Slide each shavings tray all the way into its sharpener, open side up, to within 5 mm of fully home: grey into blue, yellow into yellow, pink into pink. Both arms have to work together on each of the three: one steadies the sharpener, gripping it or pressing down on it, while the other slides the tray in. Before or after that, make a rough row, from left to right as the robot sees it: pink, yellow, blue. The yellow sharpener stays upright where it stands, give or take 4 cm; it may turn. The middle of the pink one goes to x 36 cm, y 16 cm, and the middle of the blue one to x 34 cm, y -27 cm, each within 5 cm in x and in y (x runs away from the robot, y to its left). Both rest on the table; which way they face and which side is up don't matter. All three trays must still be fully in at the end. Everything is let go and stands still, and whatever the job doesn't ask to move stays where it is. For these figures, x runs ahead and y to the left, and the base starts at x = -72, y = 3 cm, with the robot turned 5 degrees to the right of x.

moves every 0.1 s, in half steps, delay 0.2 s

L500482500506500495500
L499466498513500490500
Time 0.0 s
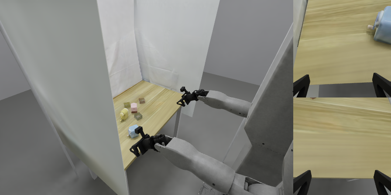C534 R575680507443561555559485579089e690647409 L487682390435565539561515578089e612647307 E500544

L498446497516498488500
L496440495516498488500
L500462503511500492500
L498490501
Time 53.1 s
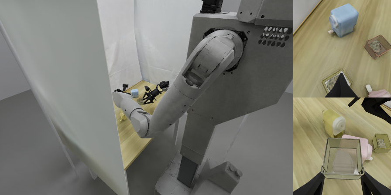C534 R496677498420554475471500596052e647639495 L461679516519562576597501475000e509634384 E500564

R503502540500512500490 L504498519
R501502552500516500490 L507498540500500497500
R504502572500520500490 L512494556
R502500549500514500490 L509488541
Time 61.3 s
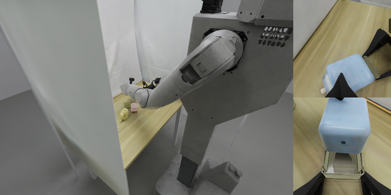C534 R488702562419554479475500597051e614631514 L471685558520557580597501475000e511621424 E500564

R485498504498492501490 L502508496
R482498503498492501490 L502508496
R484498502 L502508496
R484496499 L502508496
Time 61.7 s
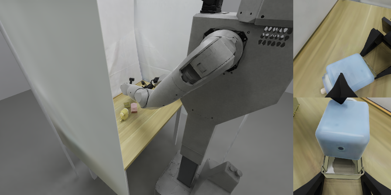C534 R485702563420554474469500595052e609629516 L471685558520557580597501475000e511621424 E500564

R485498496 L504508495
R485500496 L504508495
R484498495 L505508496
R484498495 L505508496
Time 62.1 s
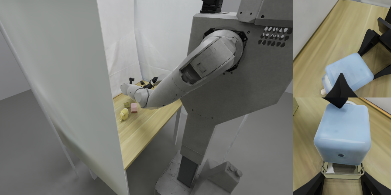C534 R483702563421554473468500595052e606628516 L470685558520557580597501475000e511621424 E500564

R485498494 L504508495
R484498495 L505508496
R484498495 L505508496
R488498494 L505508496
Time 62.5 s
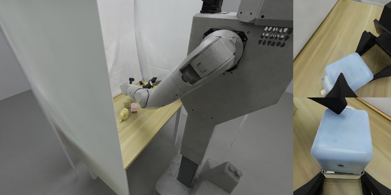C534 R480701562420554473468500595052e603628516 L470685558520557580597501475000e511621424 E500564

R492498496 L505508496
R496498498 L505508496
R495498496 L505508496
R495498496 L505508496
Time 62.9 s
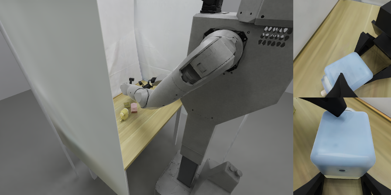C534 R479702562421554473468501595052e602628516 L470685558520557580597501475000e511621424 E500564

R496498498 L505508496
R496498498 L505508496
R498500497 L505508496
R498500497 L505508496
R498500497 L505508496
L505508496
R499500498501498502526 L502486489
R499500498501498502526 L495466481500500500500
R501500502502500499518 L490456460502502499540
R507500510 L486450448503502500540
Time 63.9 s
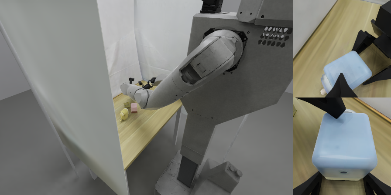C534 R478701561420554472467500594066e601628516 L470684556519559579597501476000e511622422 E500564

R508502507 L487460467506502501540
R523484507 L488470464503502500540
R540468510 L492474453502502499534
R551456501502502499495 L497472457504504499520
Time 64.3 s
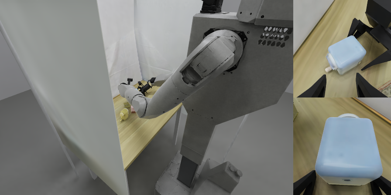C534 R477700560420554472467500594076e603628515 L467681545519561577597501476049e508627409 E500564

R554456489500504497495 L488484461503502500506
R545460473 L493484475
R537470457502502499500 L502476496
R530474444502504496500 L503472510507502500500
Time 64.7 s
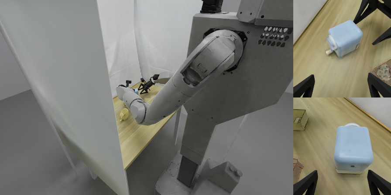C534 R485691559420554473467500595071e616630517 L465681535519563575597501475075e507629400 E500564

R530474430500504497500 L506472518506502498500
R530496434 L506474518506502498500
R529514443499502498500 L506474518507502500500
R526522458 L507472520507502500500
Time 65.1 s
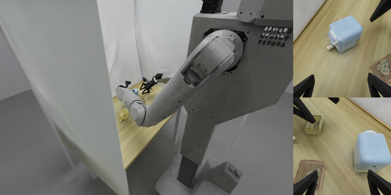C534 R490685548420555475470499595071e628632513 L464681533518564575597501476075e506630398 E500564

R522516466500504497500 L505478514
R513506480 L504486509
R510504483 L499492506
R506504488 L498496504
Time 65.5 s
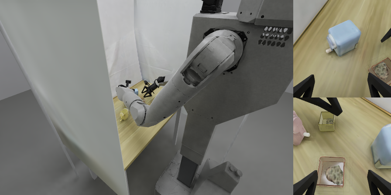C534 R494688538420556476472500596071e635634509 L465679534519562576597501475075e506630398 E500564

R508504487 L500496503
R509510486
R509510486500502497500
R508506487
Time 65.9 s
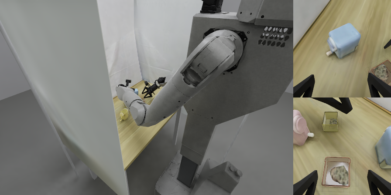C534 R495689536420556477472500596071e636635508 L465678535519561577597501475075e506629399 E500564

R506504485
R506504491
R505504496
R503502498
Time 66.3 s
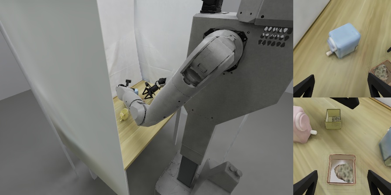C534 R496690534420556478473500596071e638635506 L465678535519561577597501475075e506629399 E500564

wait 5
R493520500
R484540499500502500500
R480552497
R473544491500502500500
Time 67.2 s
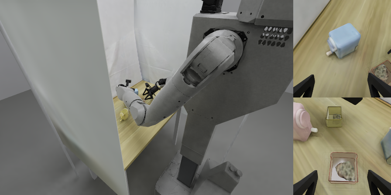C534 R496693534421557478473500596071e637636506 L465678535519561577597501475075e506629399 E500564

R472530493
R473520498
R484508502
R491502502
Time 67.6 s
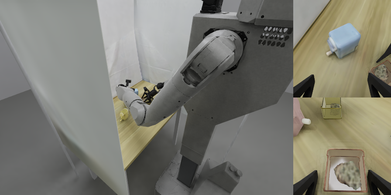C534 R493702533421558479474500597071e632637503 L465678535519561577597501475075e506629399 E500564

R497498502500500500466
R498498501500500500467
R497498502500500500481
R498498501500500500491
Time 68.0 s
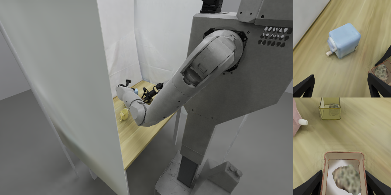C534 R491702533421558479475500597047e630638503 L465678535519561577597501475075e506629399 E500564

R498498501500500500491
R498500501500500500491
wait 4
R502496499
R502490499
R500482500
R500474500
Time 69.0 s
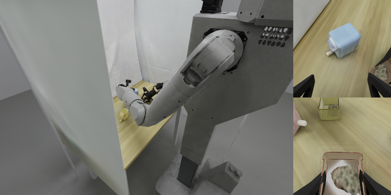C534 R491702533421558480475500597047e630638503 L465678535519561577597501475075e506629399 E500564

R501468502
R504464505
R505476506
R504490505
